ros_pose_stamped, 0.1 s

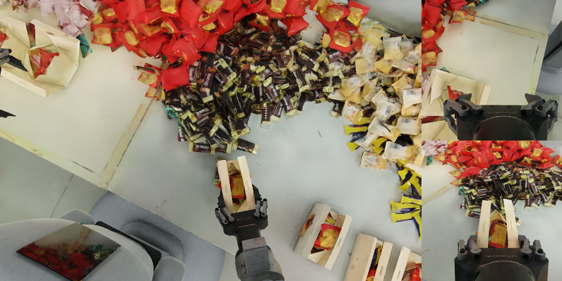R 258 -156 92, 58 43 -69, 60 -80 1, 65. L 233 359 142, 7 -25 -97, -96 -28 0, 102. Camera 211 -116 960, 14 7 -99, 44 -90 0
right_pose: {position: {x: 0.2580, y: -0.1564, z: 0.0922}, orientation: {x: -0.871, y: -0.297, z: -0.372, w: 0.118}}
right_gripper: {position: 0.0654}
left_pose: {position: {x: 0.2327, y: 0.3588, z: 0.1420}, orientation: {x: 0.793, y: -0.595, z: 0.103, w: 0.077}}
left_gripper: {position: 0.1017}

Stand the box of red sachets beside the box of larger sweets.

right_pose: {position: {x: 0.2527, y: -0.1823, z: 0.0943}, orientation: {x: -0.894, y: -0.221, z: -0.378, w: 0.092}}
right_gripper: {position: 0.0632}
left_pose: {position: {x: 0.2327, y: 0.3587, z: 0.1420}, orientation: {x: 0.793, y: -0.595, z: 0.103, w: 0.077}}
left_gripper: {position: 0.1015}
